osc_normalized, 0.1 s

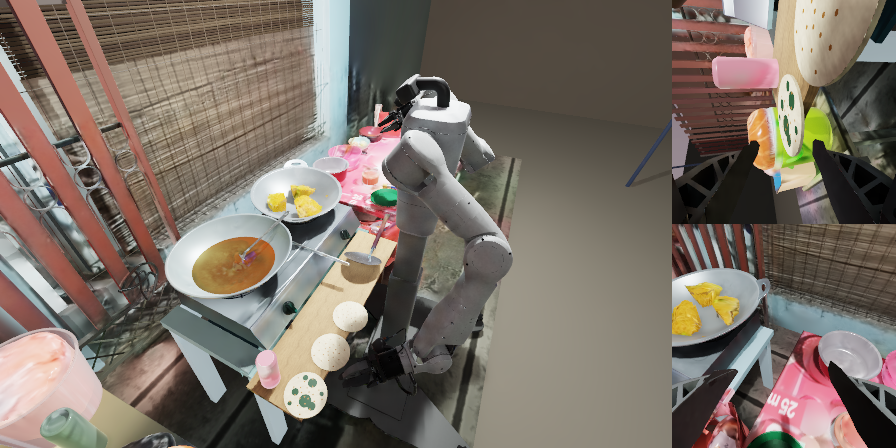R 261 -404 580, 76 29 -58, 37 -93 1, 82. L 21 546 244, 77 59 -25, -20 -15 -97, 50. Camera -119 907 1103, 33 -71 -62, -91 -42 0

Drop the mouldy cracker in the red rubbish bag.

[0.000, 0.000, 0.000, 0.000, 0.000, 0.000, -1.00, 0.024, 0.012, -0.031, 0.000, 0.000, 0.000, 0.13]
